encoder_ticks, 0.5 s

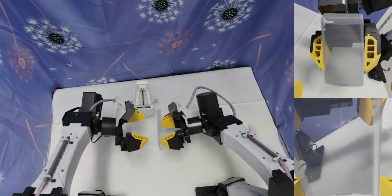R joints 12 79 37 -17 -73 -26, 215 -19 156, -6 97 -24, 86 -7 -51, 72. L joints -5 80 51 -50 76 52, 225 48 195, -4 -97 -24, -89 -7 44, 93. Camera 39 46 796, 44 -3 -90, -8 -100 -1
2190,2947,2472,1854,1215,1752,72,1987,2964,2624,1484,2911,2639,93

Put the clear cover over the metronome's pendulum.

2200,2974,2524,1812,1175,1637,68,1997,2962,2645,1475,2949,2673,94
